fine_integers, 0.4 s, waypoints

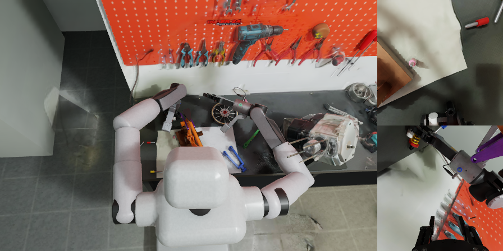R 544 -90 224, 54 83 -12, -49 43 76, 43. L 544 99 22, 10 13 -99, 28 95 16, 60. Camera -117 42 1152, 47 -3 -88, -5 -100 1
54356,-9028,22447,-1159,18981,13563,4345,54392,9873,2177,4430,30179,2228,5958

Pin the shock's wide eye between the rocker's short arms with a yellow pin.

55178,-3890,18770,-3310,19774,12968,4473,53945,9594,6046,4326,30151,2163,6074
